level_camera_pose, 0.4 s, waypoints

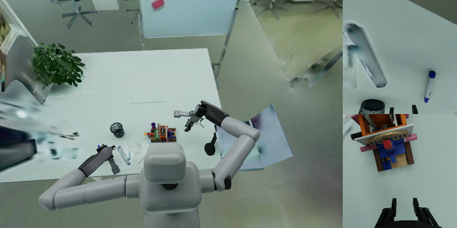R 108 1236 625, -30 95 0, 19 6 98, 31. L -434 1270 479, -22 87 45, -89 1 -46, 37. Camera 1345, 0 86 52, 100 0 0
R527809406470595500519506598031 L392817370478587545411501454037

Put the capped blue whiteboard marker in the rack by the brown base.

R527809406470595500519506598032 L375823363474587542415500448038
